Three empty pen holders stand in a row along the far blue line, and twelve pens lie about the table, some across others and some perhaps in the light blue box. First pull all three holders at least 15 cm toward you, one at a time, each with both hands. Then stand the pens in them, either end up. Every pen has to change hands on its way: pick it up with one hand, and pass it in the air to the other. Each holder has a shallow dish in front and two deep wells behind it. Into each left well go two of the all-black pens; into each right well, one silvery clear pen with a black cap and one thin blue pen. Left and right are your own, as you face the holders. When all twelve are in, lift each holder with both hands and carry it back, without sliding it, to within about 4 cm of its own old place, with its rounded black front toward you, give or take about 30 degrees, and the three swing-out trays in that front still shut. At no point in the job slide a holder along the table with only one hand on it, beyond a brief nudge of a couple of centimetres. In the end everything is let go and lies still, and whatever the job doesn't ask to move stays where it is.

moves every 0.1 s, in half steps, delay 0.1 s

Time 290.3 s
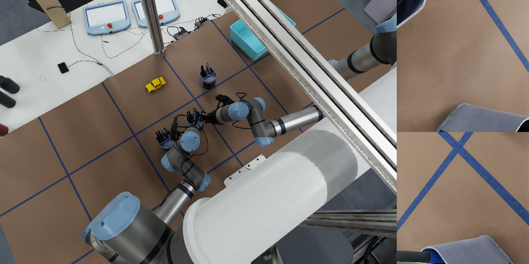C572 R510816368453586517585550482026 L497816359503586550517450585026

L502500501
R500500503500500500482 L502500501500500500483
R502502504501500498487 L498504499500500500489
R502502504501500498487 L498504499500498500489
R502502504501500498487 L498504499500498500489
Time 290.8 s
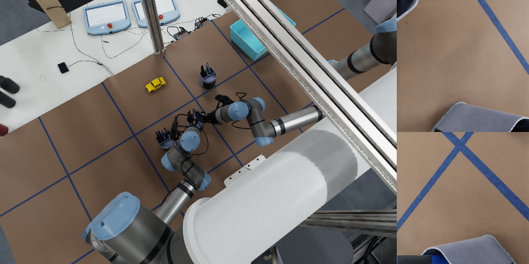C572 R510816368452586516585550482013 L497816360503586550518450585011

R502502504 L498504499
R502502504 L497504497
R502502504 L497504497
R502502504 L497504497
R502502504 L498504499
R503502503 L498504499
R502496501 L498498499
R500490500 L498490499
R500470503 L499470502
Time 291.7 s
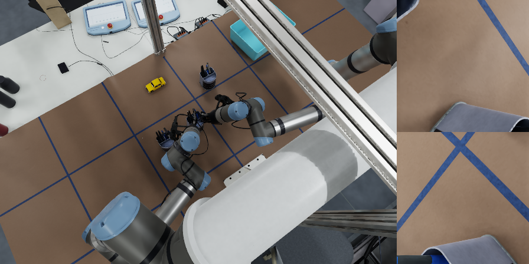C572 R510816368453586517585550483013 L497816360503586551517450585011

R499448504 L497450503
R493448515 L490448512
R487452523 L485452521
R487466523 L485466521
R483478527 L481478526
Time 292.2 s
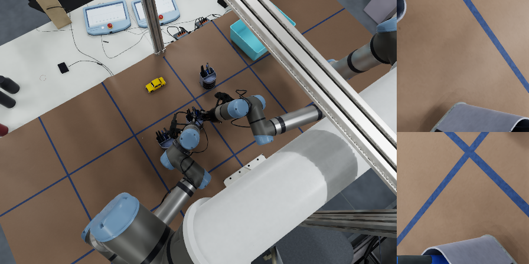C572 R509811369453587517585550483013 L497810361503586550517450585011

R483486530 L481486529
R480492533 L479492532
R478496536 L476496535
R477498538 L475498536
R475498539 L475498536
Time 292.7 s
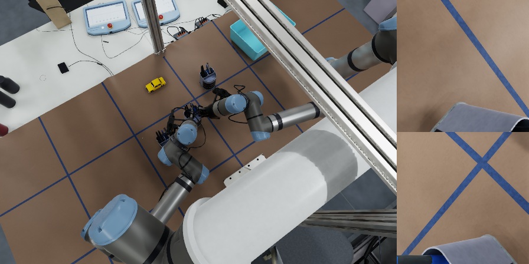C572 R507808373453587517585550483013 L494808365503586550517450585011

R475498539 L474500538
R477500541 L474500538
R477500541 L475500539
R477500541 L474500538
R477500541 L474500538
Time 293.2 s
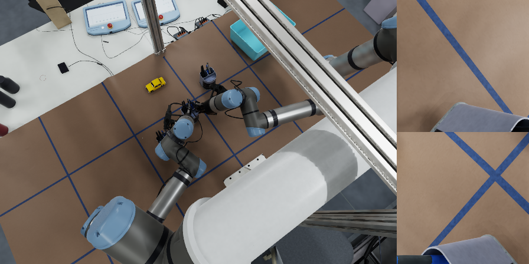C572 R503808379453587517585550483013 L490808371503586550517450585011

R475498539 L474500538
R477498541 L474500538
R477498541 L474500538
R477498541 L474500538
R475500539 L474500538
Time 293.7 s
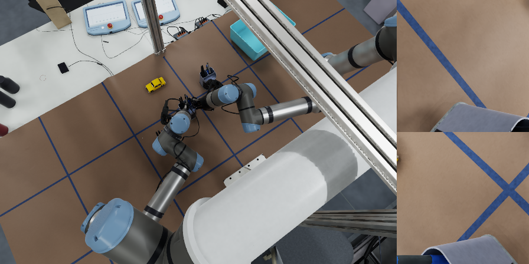C572 R500808384453587517585550483013 L487808376503586550517450585011

R475500539 L474500538
R475500539 L474500538
R475498539 L474500538
R477498541 L475498536
R477498541 L474498538
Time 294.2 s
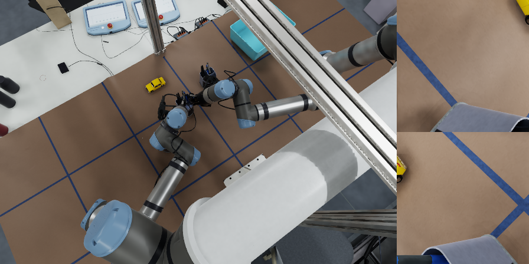C572 R496808390453587517585550483013 L483808382503586550517450585011

R477498541 L474498538
R477500541 L474500538
R476500542 L474500538
R477500541 L474500538
R477500541 L474502538
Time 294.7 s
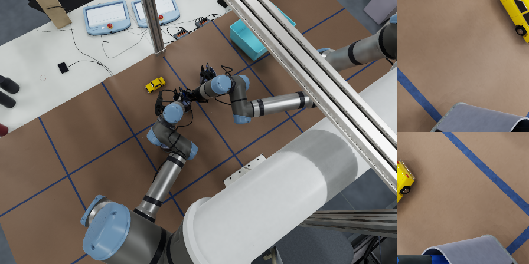C572 R492808396453587517585550483013 L479808387503586550517450585011

R477504541 L475506536
R478508539 L475508536
R479518535 L479518532
R483524530 L481524526
R488532521 L488532518
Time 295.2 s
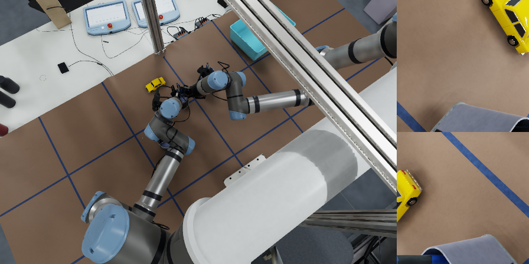C572 R489810401453587517585550483013 L476809393503586550517450585011

R493536515 L493536512
R497536510 L495536506
R499534507 L497534503
R502526504 L500528500
R500520503 L501520498
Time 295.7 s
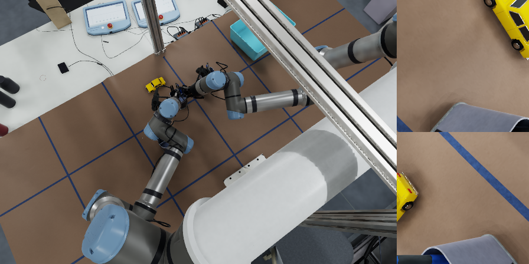C572 R487814403453587517585550483013 L475814395503586551517450585011

R503512503500502500514 L501512498500502500515
R502506501500502500513 L501508498500502500515
R503504503500502500513 L501504498500502500515
R503502503500502500513 L501504498498500499515
R507492501500500500512 L501492493498500499513
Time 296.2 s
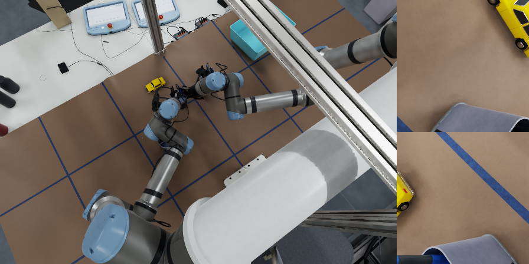C572 R487816403453586517585550482020 L475815395503586551518450585019

R513482497 L500480487
R522460492 L498460477
R530442489 L497440469
R522424458497498500500 L492422441
R510410428494498501500 L489410416502502501500
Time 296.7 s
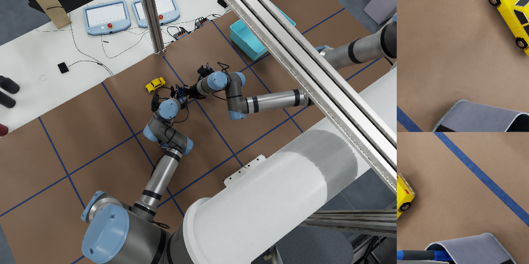C572 R489812402453587517585550482026 L475812392504587550517450585026

R500402393490496502500 L482400387
R491398363490496502500 L480396364
R487394346487496503500 L476392350500502500500
R485416376490496502500 L482416381
R485416374490496502500 L481414378
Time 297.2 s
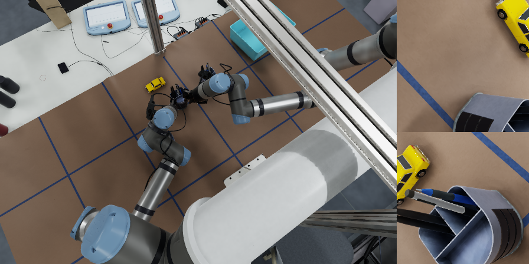C572 R490800389452587513585550481026 L473799378504586550518450585026

R487426388490496502500 L484426394500502500500
R487430393489496504500 L485432399
R490448421492496504500 L489448426
R492464447495498503500 L493466452
R496478468 L496480473
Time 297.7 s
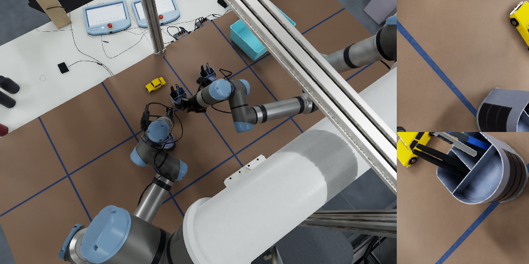C572 R488788372451587508585550480026 L470788360504587550519450585026

R497486482 L497488487
R499492489 L498492493
R498494493 L500494497
R499496494 L498496499
R500496497
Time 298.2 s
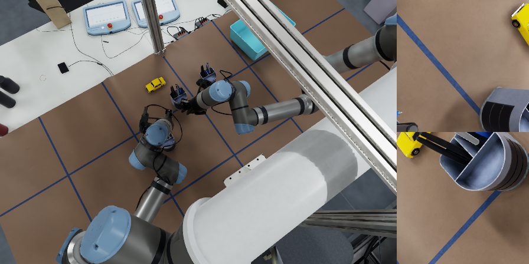C572 R487786369450586507584550480026 L469786358504587550519450585026

hold
hold
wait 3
L498514483
L493546437
L485580374
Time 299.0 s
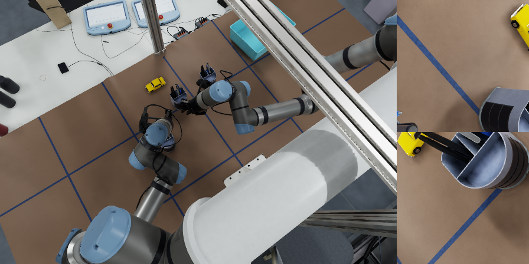C572 R487786368450586507584550480026 L469786357504586550519450584026

L478602310
L471604268
L475576311
L476556319
L479534358
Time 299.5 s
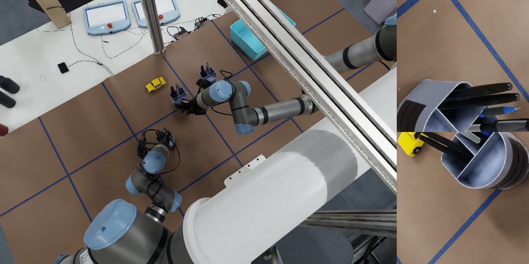C572 R487786368450586507584550480026 L465799332504586550519450585026

L486520400
L493510437
L497504466
L501502483
L502500491
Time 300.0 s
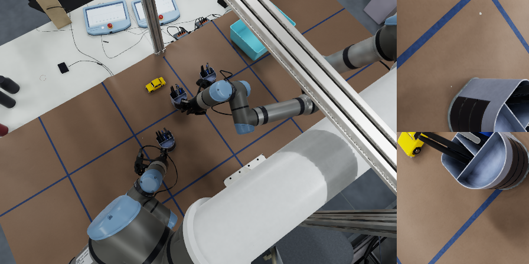C572 R487786368450586507584550480026 L463803318504586550519450584026

L502500494
hold
hold
hold
hold
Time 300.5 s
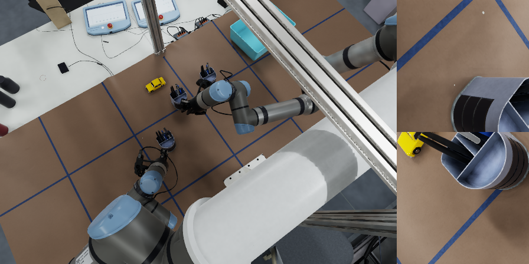C572 R487786368450586507584550480026 L463803317504586550519450584026

R490526455
R473576353
R466618246
R468602266
R478594266
R489560338
R495536392
